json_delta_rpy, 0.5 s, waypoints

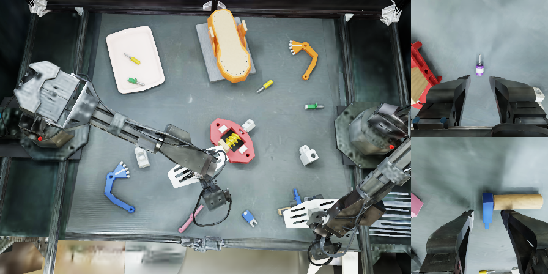R -202 -248 17, 26 4 -96, -21 98 -2, 34. L -110 49 64, 15 9 -98, -50 87 0, 25. Camera -284 22 937, 28 0 -96, 2 -100 1

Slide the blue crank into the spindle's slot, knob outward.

{"right": {"position": {"x": 2.7, "y": 0.1, "z": -2.8}, "rotation": {"roll": -0.1, "pitch": -0.2, "yaw": -0.2}}, "left": {"position": {"x": 0.1, "y": 0.0, "z": -0.2}, "rotation": {"roll": 0.1, "pitch": 0.0, "yaw": 0.1}}}
